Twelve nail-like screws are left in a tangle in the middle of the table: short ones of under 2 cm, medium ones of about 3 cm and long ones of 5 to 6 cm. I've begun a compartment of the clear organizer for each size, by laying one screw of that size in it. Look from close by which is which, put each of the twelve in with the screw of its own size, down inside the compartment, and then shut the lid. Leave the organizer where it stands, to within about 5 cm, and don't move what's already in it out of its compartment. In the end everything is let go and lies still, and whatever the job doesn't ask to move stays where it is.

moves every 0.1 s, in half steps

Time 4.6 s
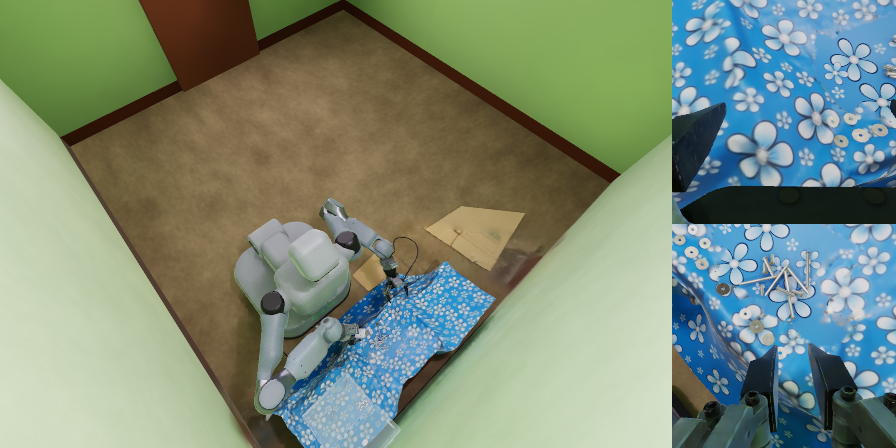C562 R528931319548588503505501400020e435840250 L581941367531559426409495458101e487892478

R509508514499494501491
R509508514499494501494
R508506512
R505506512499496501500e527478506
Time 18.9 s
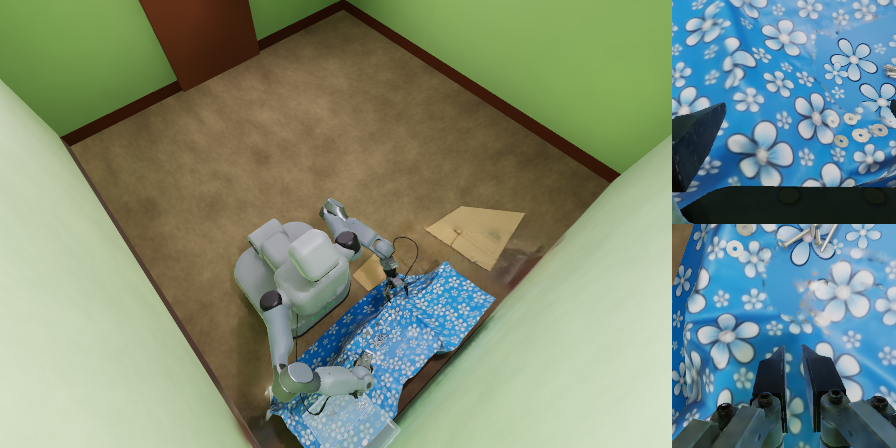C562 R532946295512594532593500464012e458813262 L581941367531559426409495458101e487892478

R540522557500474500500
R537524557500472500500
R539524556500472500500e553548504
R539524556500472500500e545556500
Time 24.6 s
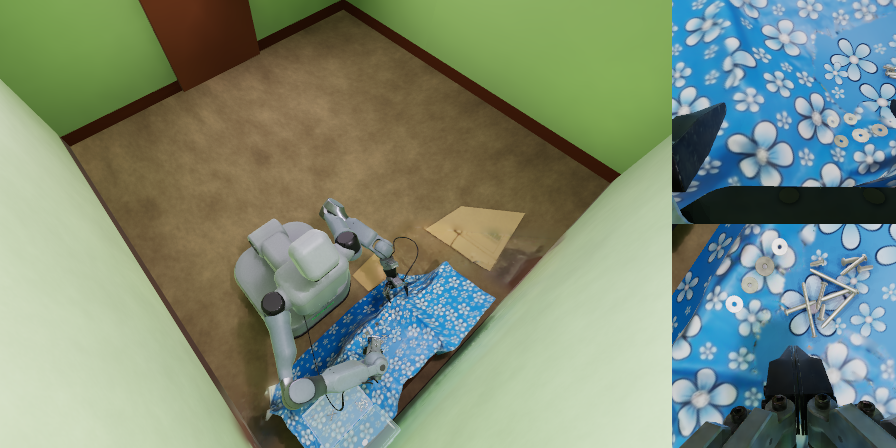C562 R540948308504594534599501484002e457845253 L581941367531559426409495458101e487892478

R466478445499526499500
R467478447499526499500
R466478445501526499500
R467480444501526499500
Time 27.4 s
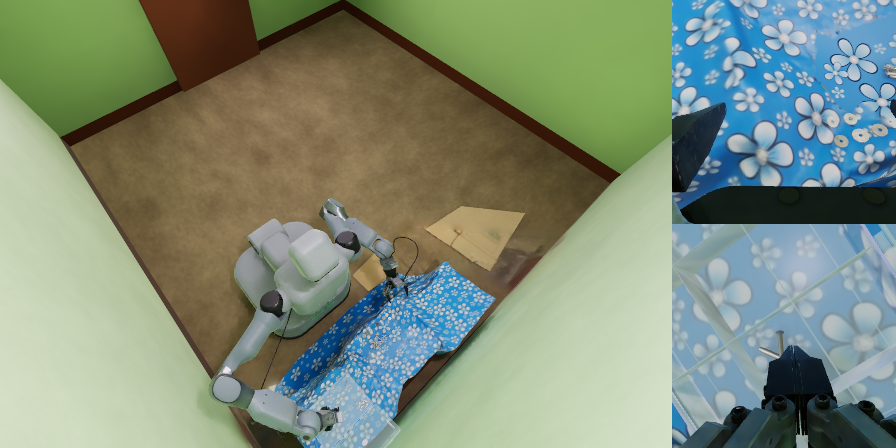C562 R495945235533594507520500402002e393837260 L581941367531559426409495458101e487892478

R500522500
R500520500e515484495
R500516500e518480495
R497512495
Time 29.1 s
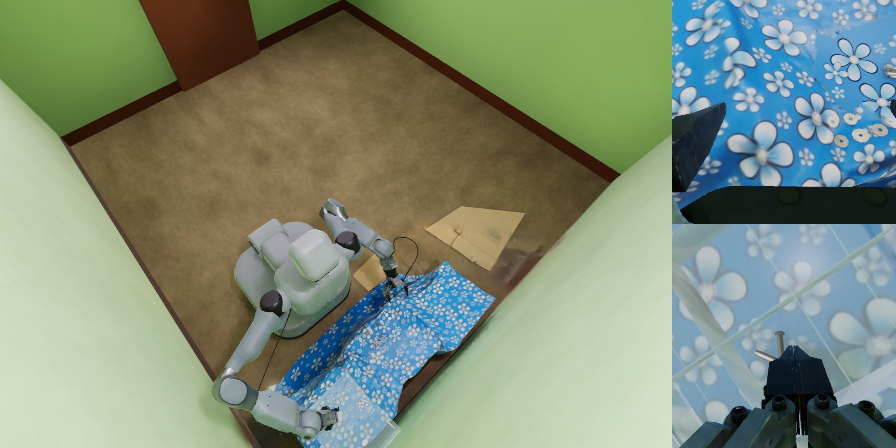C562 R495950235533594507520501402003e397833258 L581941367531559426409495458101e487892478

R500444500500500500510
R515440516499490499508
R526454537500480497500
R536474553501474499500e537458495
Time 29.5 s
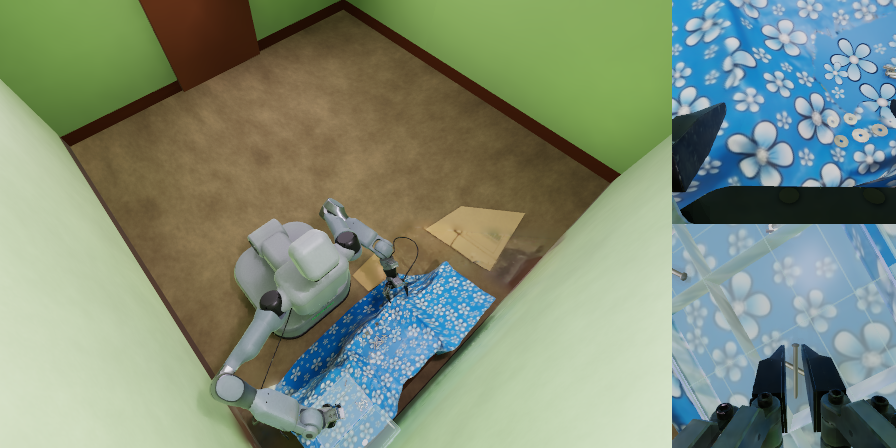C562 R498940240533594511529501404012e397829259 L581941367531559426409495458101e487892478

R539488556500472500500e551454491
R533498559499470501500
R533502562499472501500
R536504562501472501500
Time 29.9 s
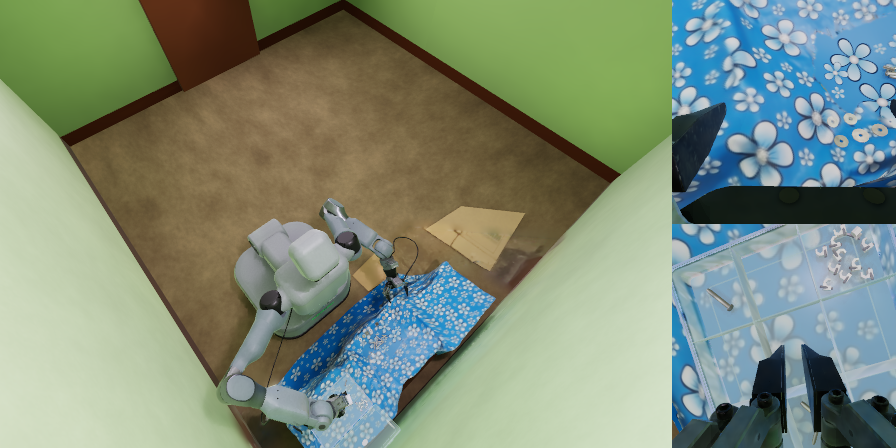C562 R506939251530594516548500412012e408823257 L581941367531559426409495458101e487892478

R538502563501470501500
R536502559500470500500e558480492
R538502563500470500500e559482494
R533504562500472503500
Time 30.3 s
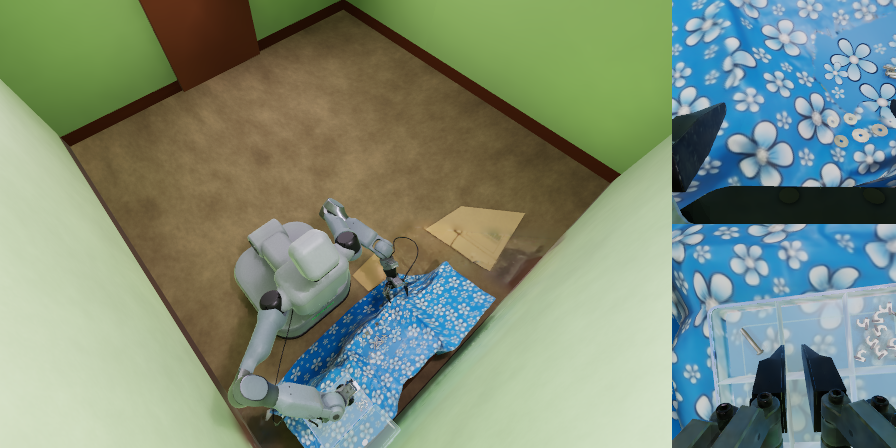C562 R514939263526594522565500424012e419819256 L581941367531559426409495458101e487892478

R536504562501472501500
R537508560500470500500
R537510557500470500500
R536512559501472501500
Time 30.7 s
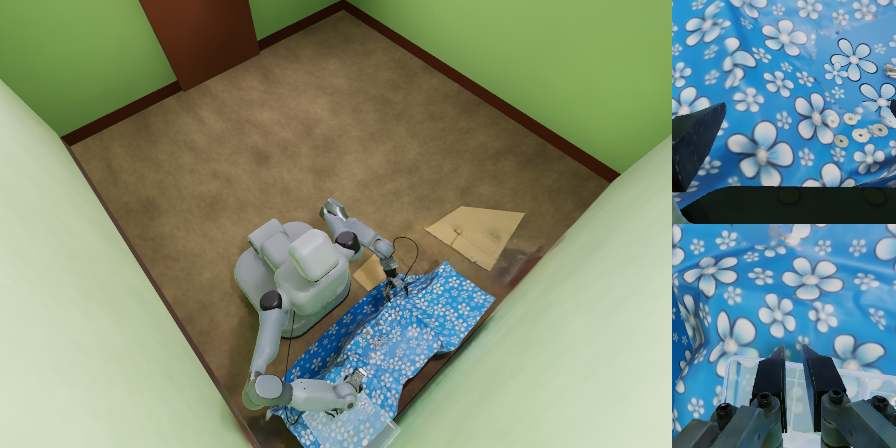C562 R522941275520594527580500440012e432819255 L581941367531559426409495458101e487892478

R537516557500472500500
R537520557500470500500
R534522558501470501500
R534524555500472500500
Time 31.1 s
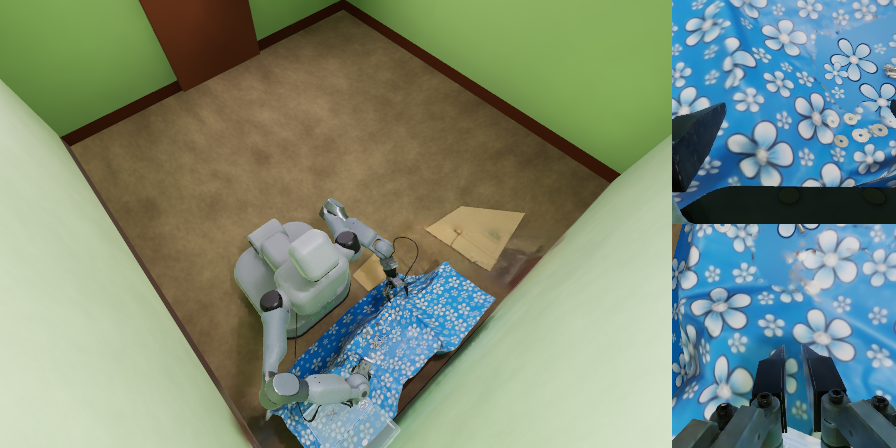C562 R530944287514594531591500458012e446820256 L581941367531559426409495458101e487892478

R534528555500472500500
R534530555500472500500e564530506
R534532552500472500500e564534509
R534532555503472500500
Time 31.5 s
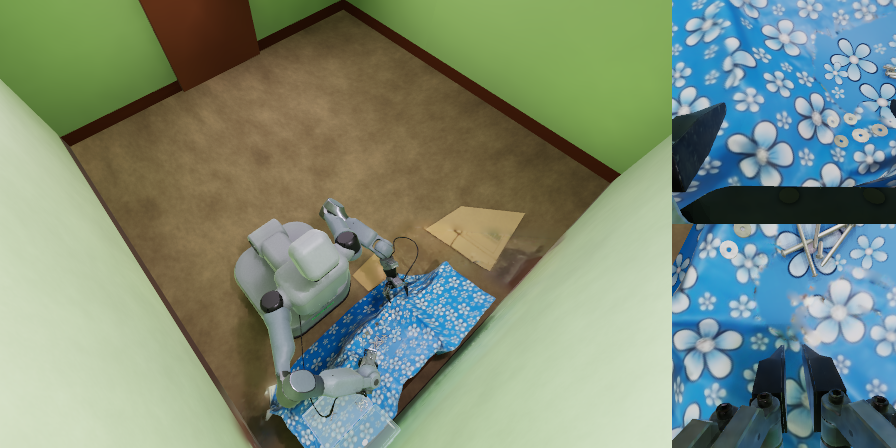C562 R537950298508594533597500478012e460825258 L581941367531559426409495458101e487892478

R534534552501472501500
R520522529500484500500
R519518527500486500500
R520520529500484500500e530538505
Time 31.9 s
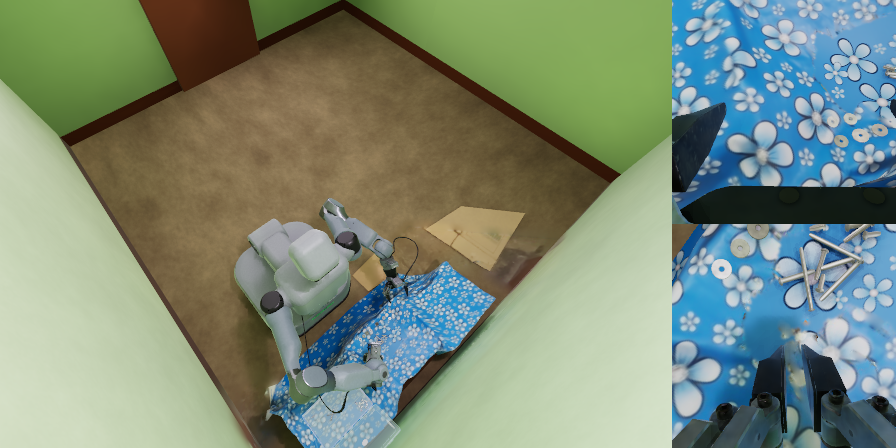C562 R542955304503594534600500492012e469829260 L581941367531559426409495458101e487892478

R520520534500482500500e529544504
R513512522501492501500
R512510519503494500500
R512512516500494500500
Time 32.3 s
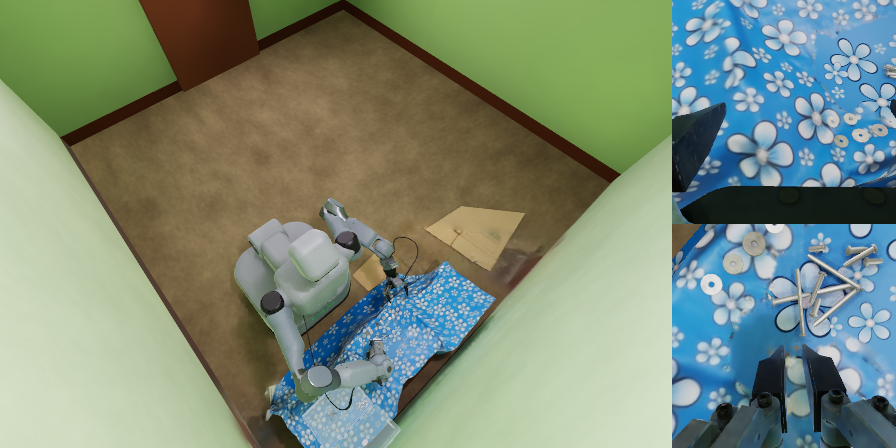C562 R544957308500594534600500498012e473834261 L581941367531559426409495458101e487892478

R509512516e507530498
R508508515500496500500e500534494
R506506514503496500500
R506506511
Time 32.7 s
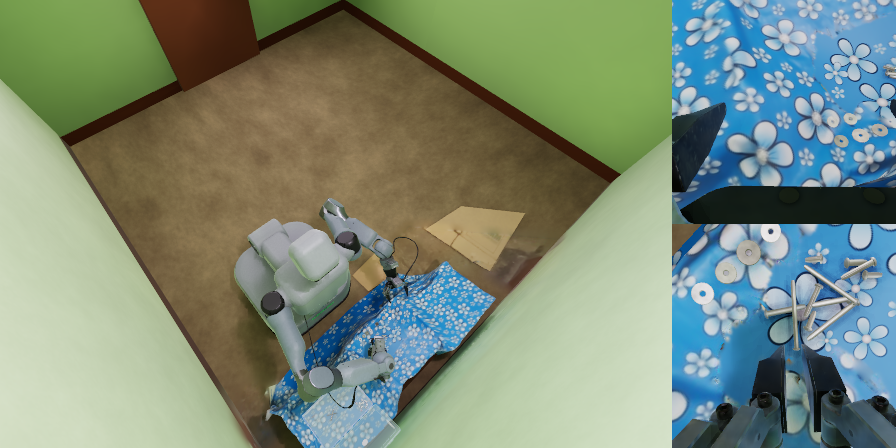C562 R546959311499594534600500502012e475839261 L581941367531559426409495458101e487892478

R506508511500496500500
R505508512e500528497
R505506510e495532493
R503502508
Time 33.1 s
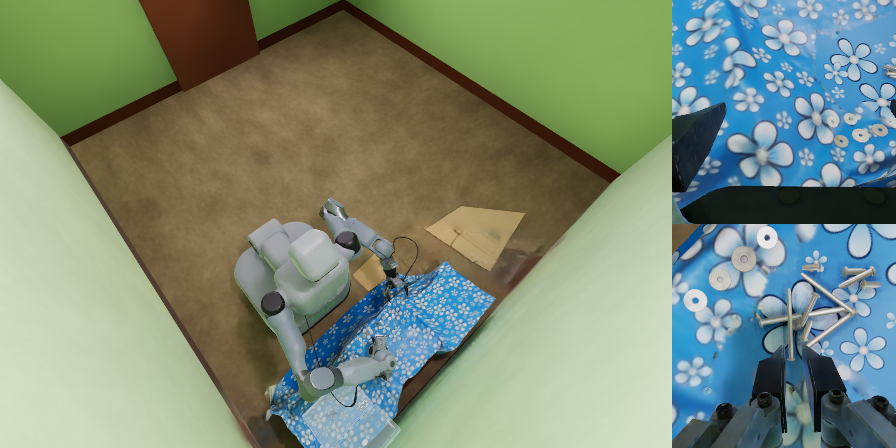C562 R547960313498594534600500504012e476843261 L581941367531559426409495458101e487892478

hold
hold
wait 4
R498510517
R498520533
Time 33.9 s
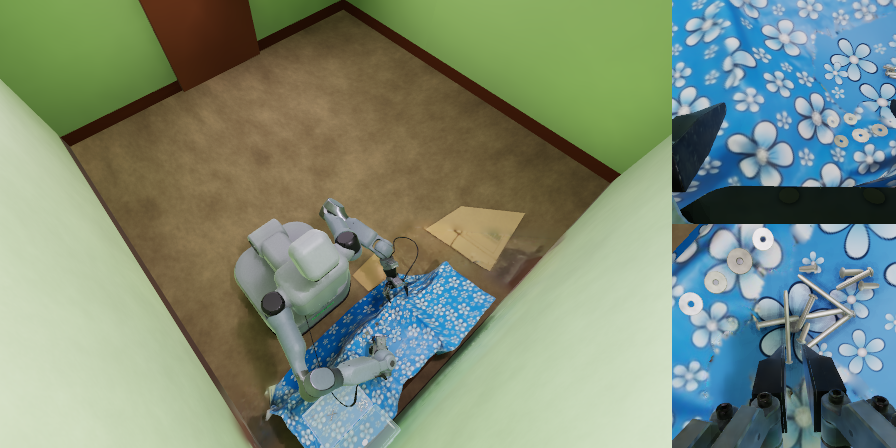C562 R548961315499594534600500503012e476844261 L581941367531559426409495458101e487892478

R493524547501500501500
R493524547501502501500e504536501
R495526530e499540499
R498528517
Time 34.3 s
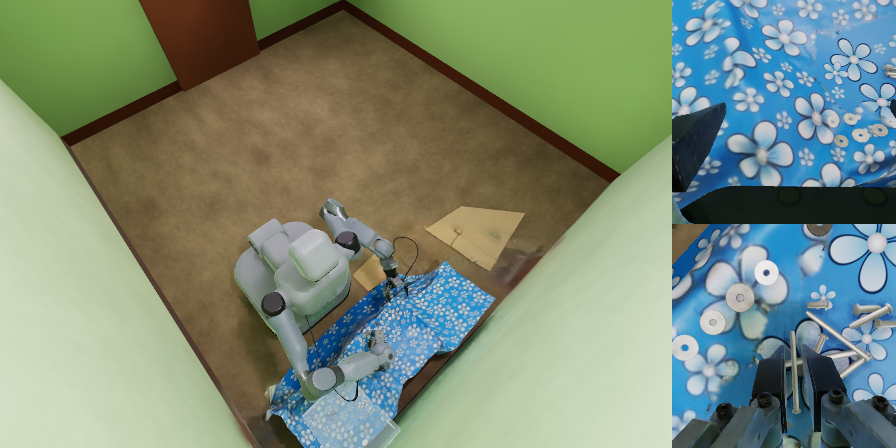C562 R547967322499594534600501502012e477850262 L581941367531559426409495458101e487892478

R500522503
R501516501
R499508501500500500493
R499504501500500500493
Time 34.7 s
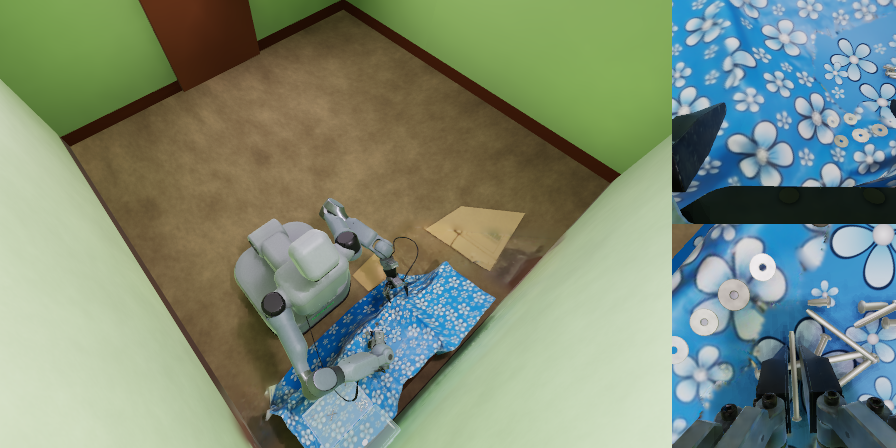C562 R547969322499594534600501502006e477852262 L581941367531559426409495458101e487892478

hold
hold
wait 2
R499490501
R499478501
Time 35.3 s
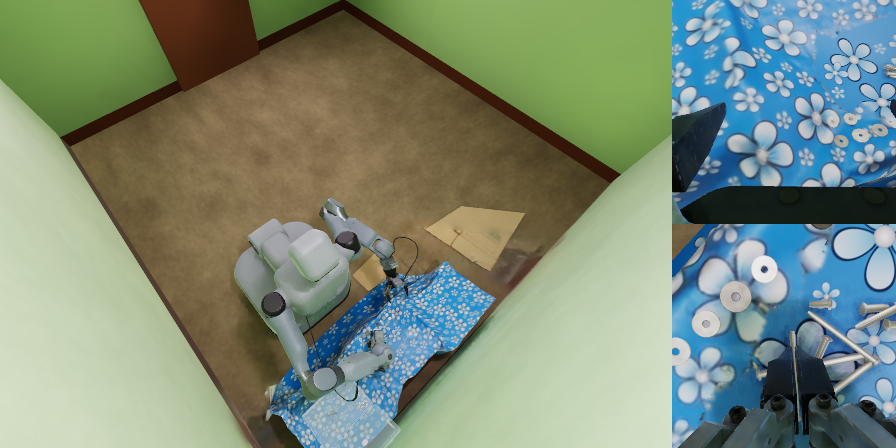C562 R546968322498594534600501502003e477851262 L581941367531559426409495458101e487892478

R498454496
R498438490e474476484
R496432483e468476482
R493436481
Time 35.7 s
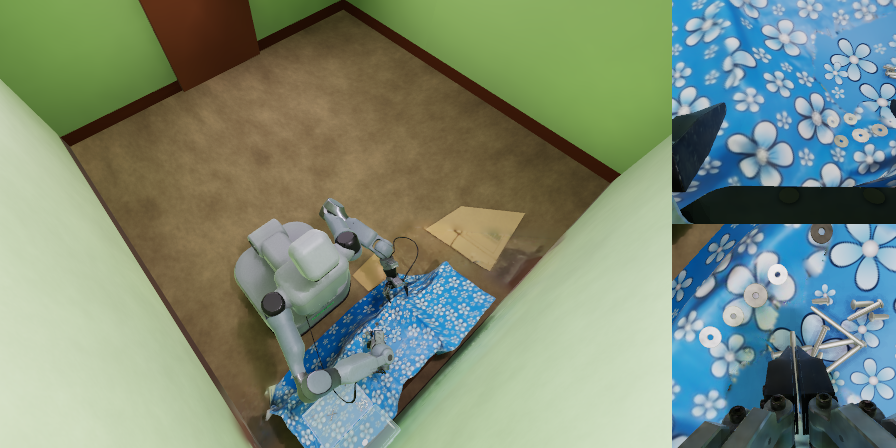C562 R545957319498594534600501502003e473847260 L581941367531559426409495458101e487892478

R496460486
R501484496
R500496503
R501496501
R501496501
R501496501
hold
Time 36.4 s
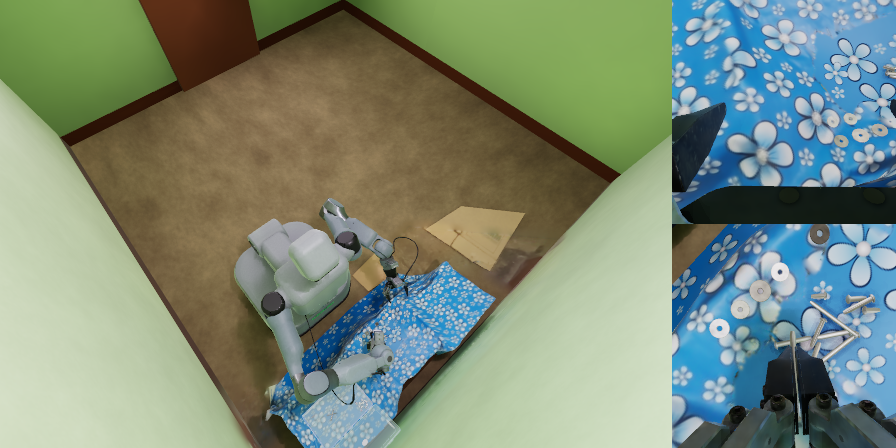C562 R545954318499594534600501502003e470845258 L581941367531559426409495458101e487892478

hold
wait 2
R486490477500510500500
R472480453500522500500
R468476439499528499500
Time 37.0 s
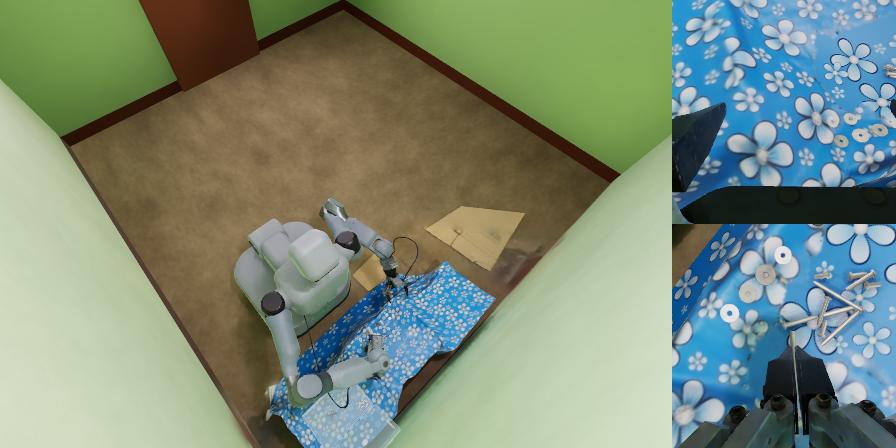C562 R541951312502594534600501491003e463843256 L581941367531559426409495458101e487892478

R466476445499528499500
R464476447500528500500
R464478444500528500500
R466478442500528500500
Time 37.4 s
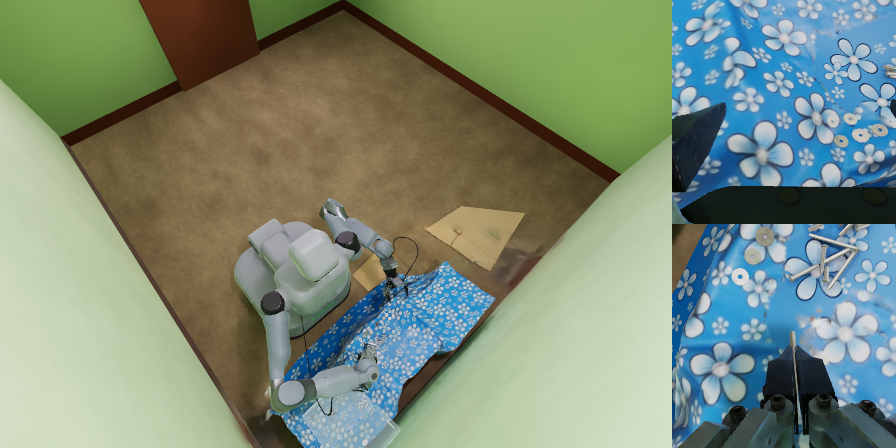C562 R534946301509594533596501471003e448840251 L581941367531559426409495458101e487892478

R464478444500526500500
R466480442500526500500
R466482442500528500500
R465484440500528500500
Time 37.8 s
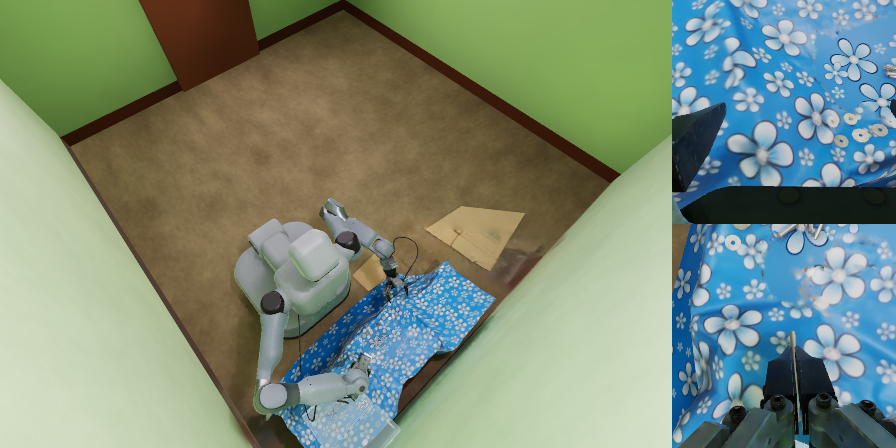C562 R528942289516594531588501453003e433838250 L581941367531559426409495458101e487892478

R464486441500528500500
R464488441499528501500e438480506
R464490441499528501500e442478508
R462492437497528500500
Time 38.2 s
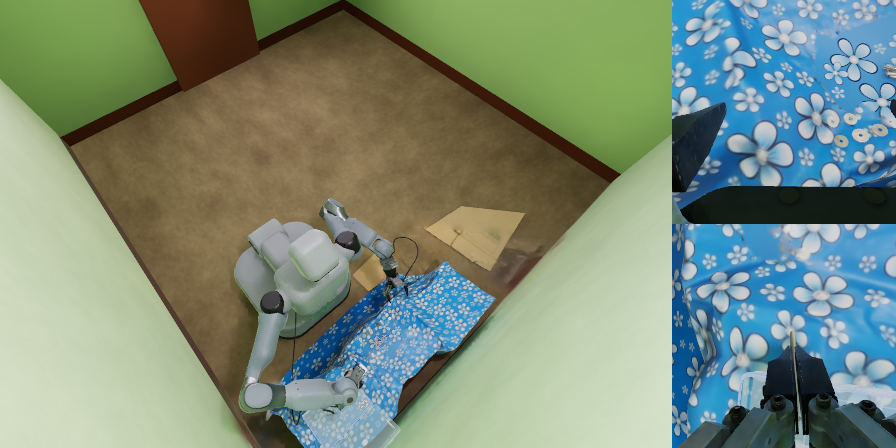C562 R521939277521594527577501436003e420836251 L581941367531559426409495458101e487892478

R461496436500528500500
R463498440500528500500
R462500437499530501500e451488513
R463500440500528500500e455484514
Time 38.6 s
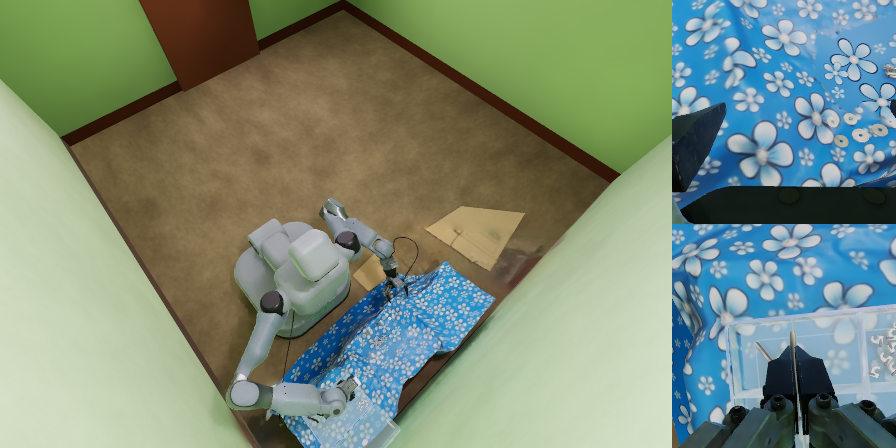C562 R513938265527594522562501422003e409836254 L581941367531559426409495458101e487892478

R461502436499528501500
R461502433499530501500
R462502434500528500500
R461502436500528500500
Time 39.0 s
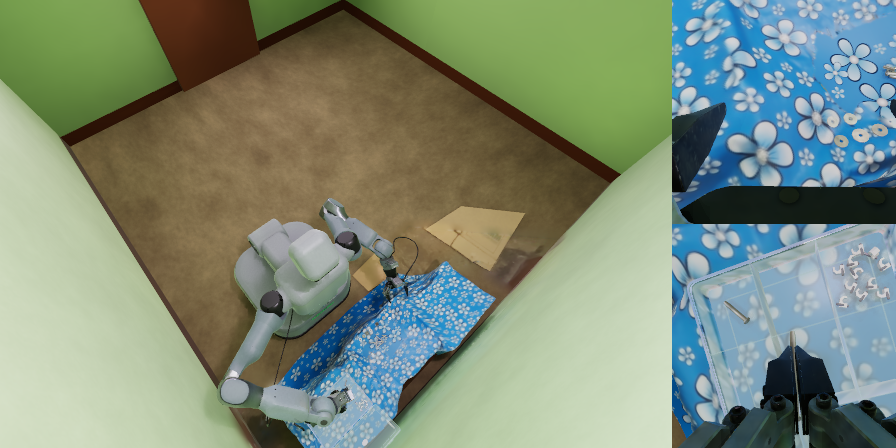C562 R506938252530594516546501411003e400836257 L581941367531559426409495458101e487892478

R461502436499530501500e468488515
R462504437499530501500e474484514
R459506434499528501500
R474506458500516500500
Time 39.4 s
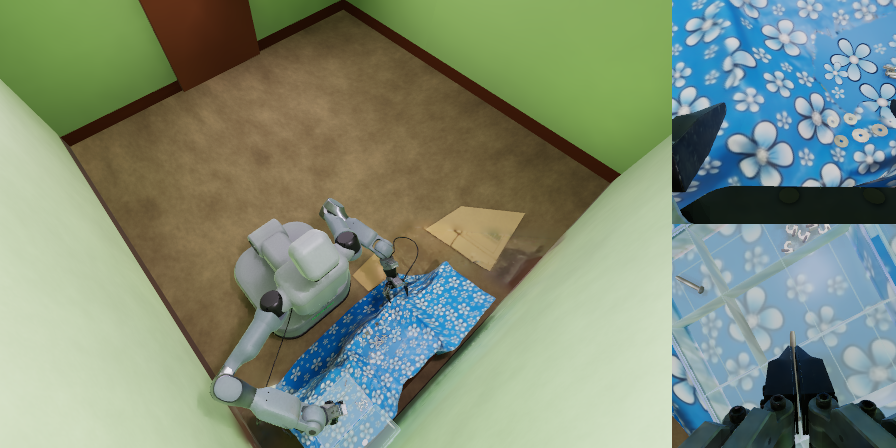C562 R499939241532594510528501404003e395835259 L581941367531559426409495458101e487892478

R481518470500512500500
R484530473500512500500e504488501
R479534473499512501500e508484500
R483530483497506503500
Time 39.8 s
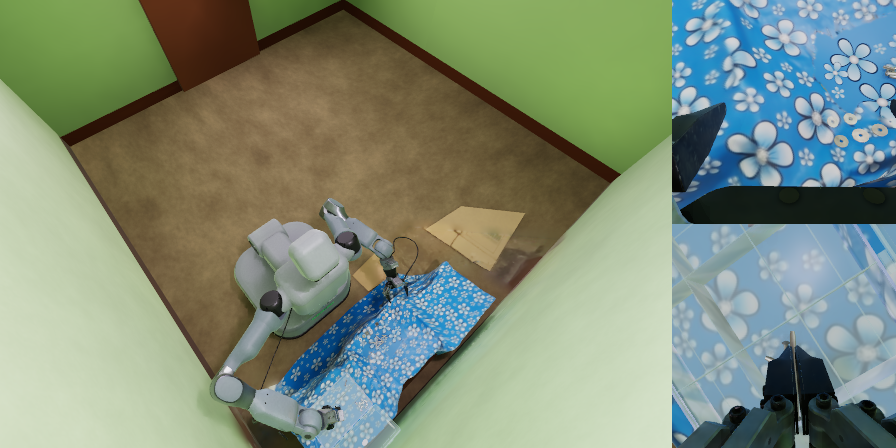C562 R497943236534594507521500402003e395834259 L581941367531559426409495458101e487892478

R494526495
R496526499
R494524500
R496520499e520482496
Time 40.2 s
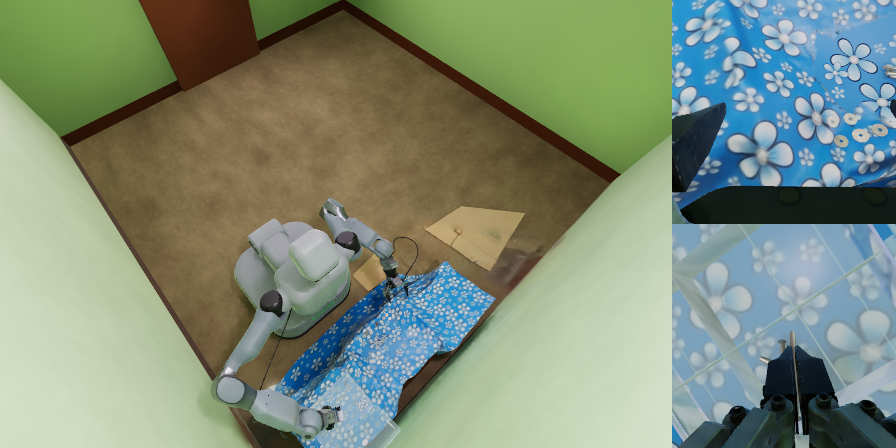C562 R497947236534594507521500402003e396834259 L581941367531559426409495458101e487892478

R497518500e522476496
R493516493
R493516496
R496514499
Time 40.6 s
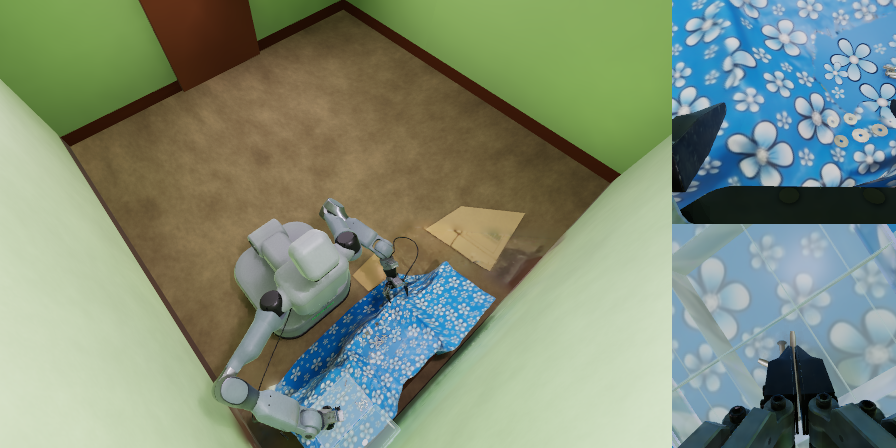C562 R497950235533594507521500402003e399831258 L581941367531559426409495458101e487892478

R496510499e513490498
R496506499e511488499
R496502496
R497502497
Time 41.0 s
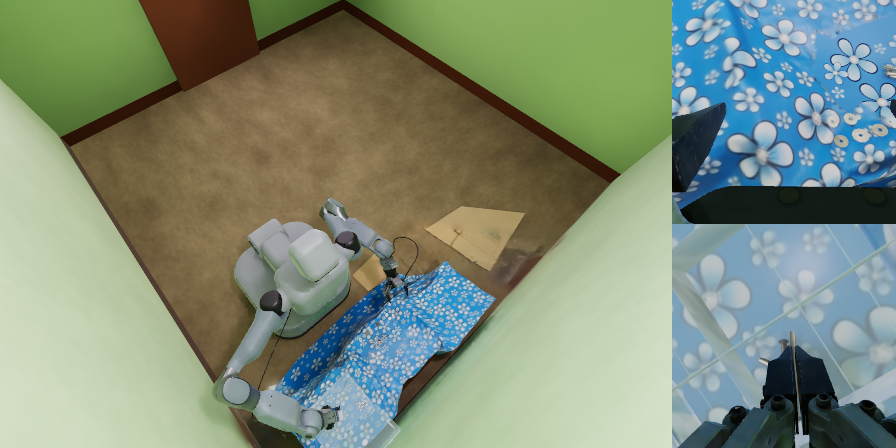C562 R496951236533594507520500402003e400830258 L581941367531559426409495458101e487892478

hold
R497502497
hold
hold
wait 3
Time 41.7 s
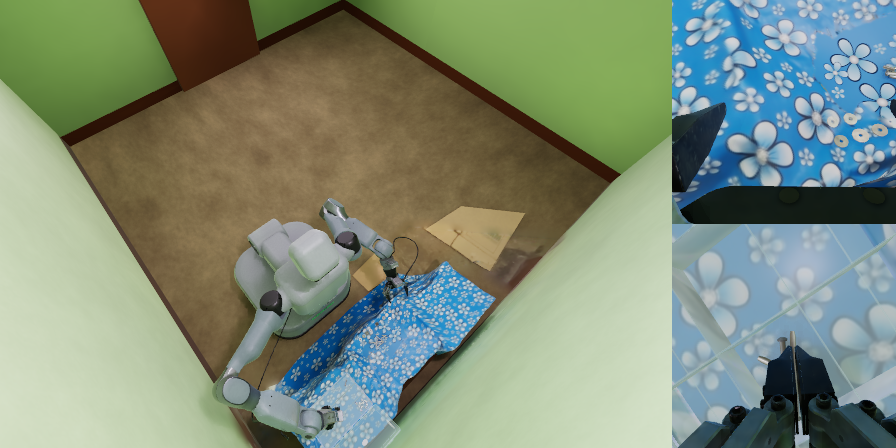C562 R496951235533594507520500402003e400830258 L581941367531559426409495458101e487892478

R500500500500500500510
R500500500500500500510
R500500500500500500507
hold
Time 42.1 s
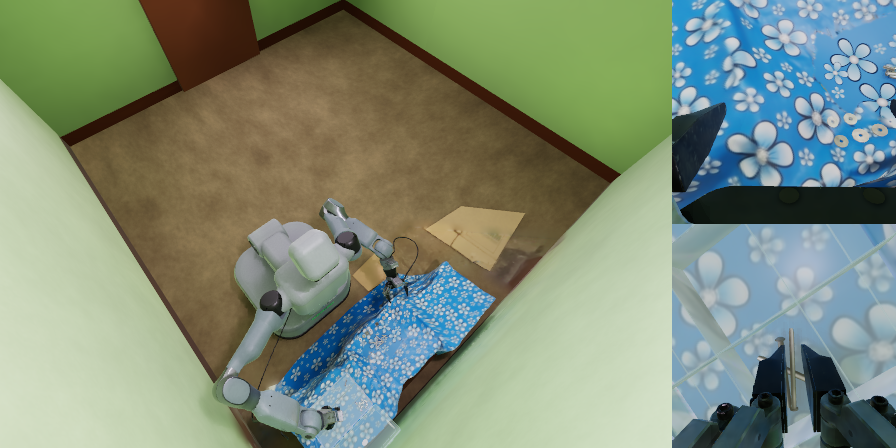C562 R496951235533594507520500402012e400830258 L581941367531559426409495458101e487892478

hold
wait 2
R501470501
R501440501
R517440520501506499500
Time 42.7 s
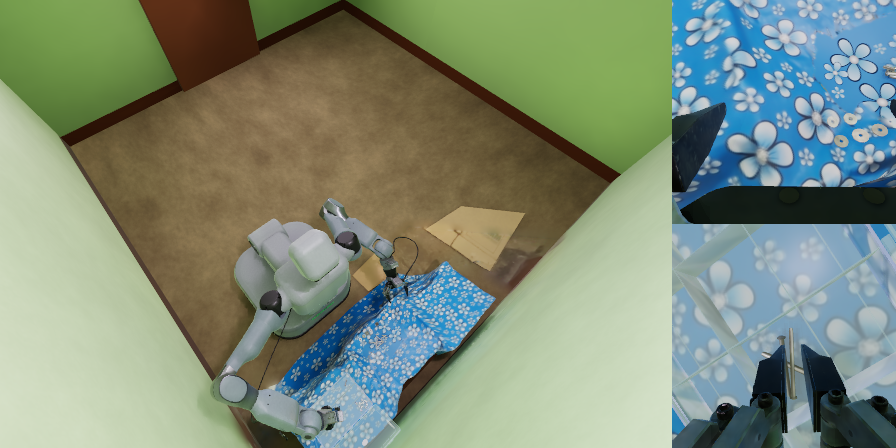C562 R496944236533594507519500402012e399828259 L581941367531559426409495458101e487892478

R528456541501510499500e502468510
R536476562501512499500e516466503
R535490563499514501500
R534500570500514503500
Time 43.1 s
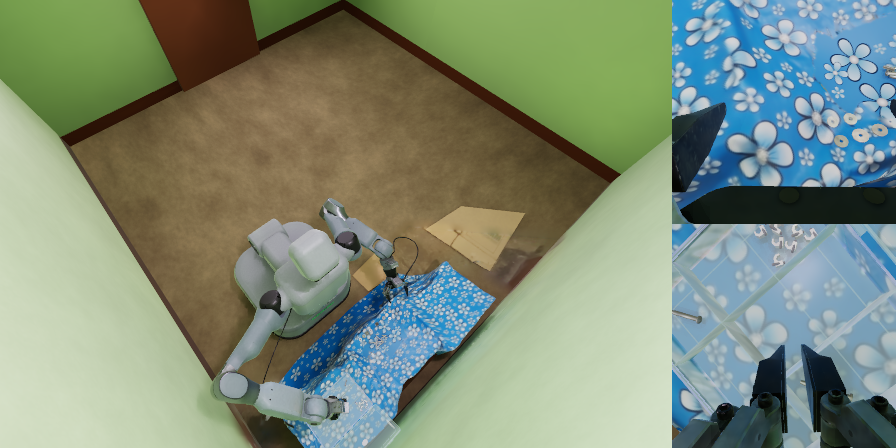C562 R503940245534594502507500400012e401823260 L581941367531559426409495458101e487892478

R540500573500512500500
R538502574501512499500e545472495
R537502573503514500500e558458495
R531502565500514503500
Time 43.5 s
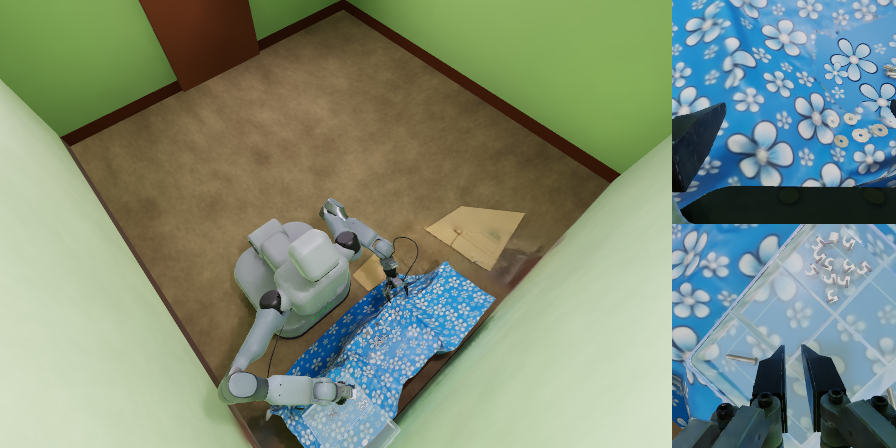C562 R512939258534594498495500400012e410819258 L581941367531559426409495458101e487892478

R534502568501512501500
R538502571501512501500e574466499
R537504570500514500500e585460504
R533506565499514501500
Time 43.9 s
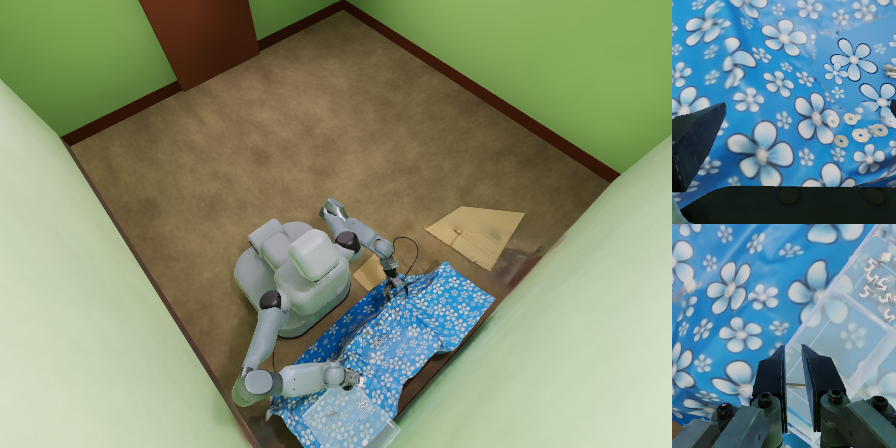C562 R520940271534594494483500401012e425814258 L581941367531559426409495458101e487892478

R532510566501514501500
R537512570500512500500
R534516570501512501500
R535518572503512500500
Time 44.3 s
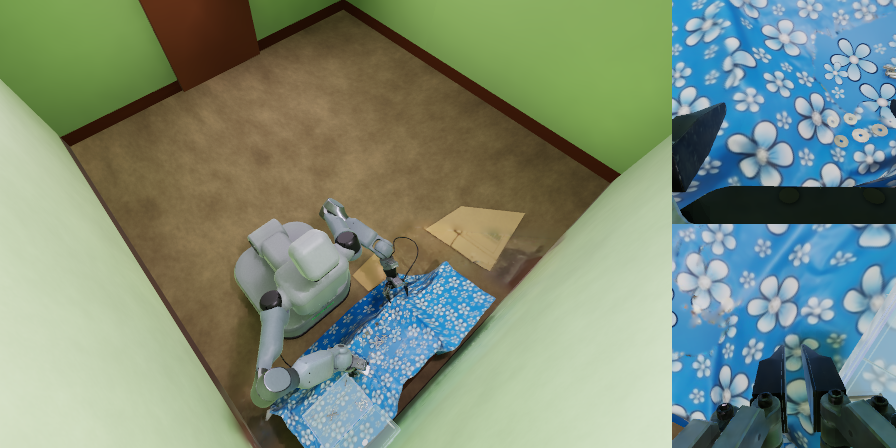C562 R527942283533594490472500404012e441814258 L581941367531559426409495458101e487892478

R538518566501514499500
R534522568501514501500
R534526568501514501500
R536526565503514500500
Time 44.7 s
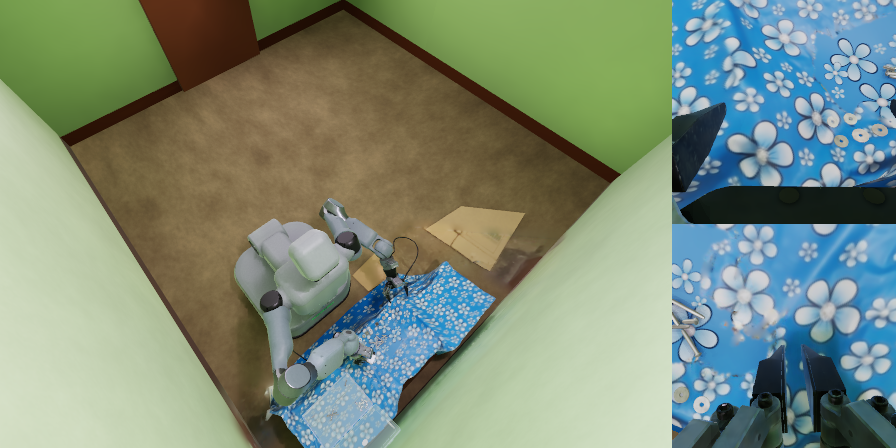C562 R534947295531594486461500408012e458819259 L581941367531559426409495458101e487892478

R536528565503514500500e565570499
R536528562500516500500e561586498
R535530569503516500500
R538528569504516501500
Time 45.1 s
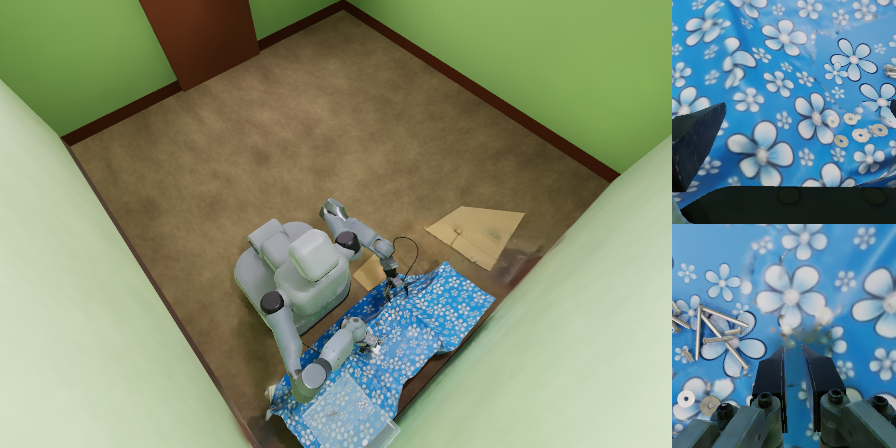C562 R541952307529594482450499414012e471833261 L581941367531559426409495458101e487892478

R538528563503516500500e556588515
R525516538501508499500e518584498
R515518540504508501500
R522516538503512500500
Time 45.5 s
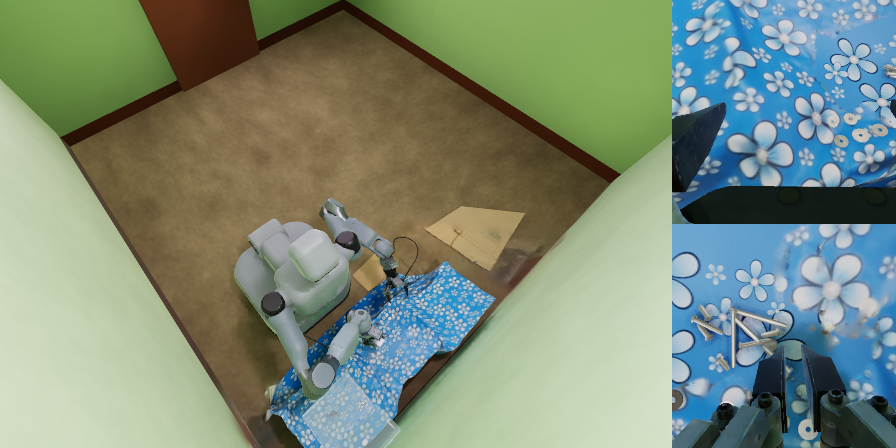C562 R546956315528594480443499418012e479845263 L581941367531559426409495458101e487892478

R522516541503510500500e526566516
R513510522e504560504
R508512524
R511510521501504499500
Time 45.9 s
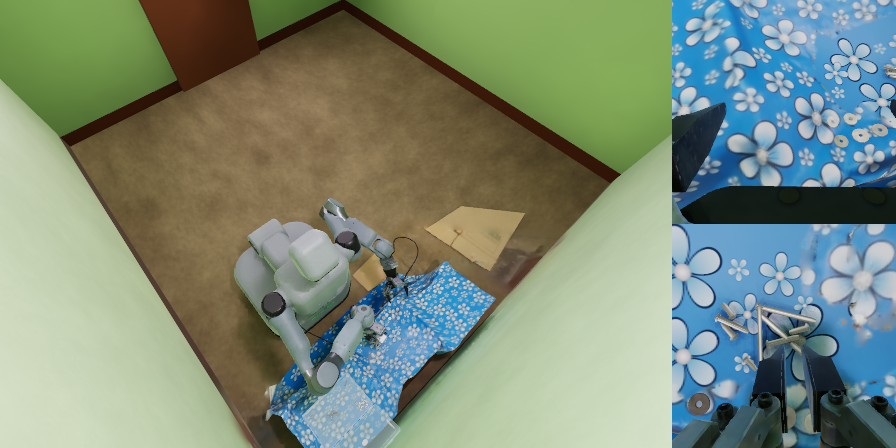C562 R549958320527594479440500420012e482854266 L581941367531559426409495458101e487892478

R511508521
R508506518
R509506514501502501500
R508506512
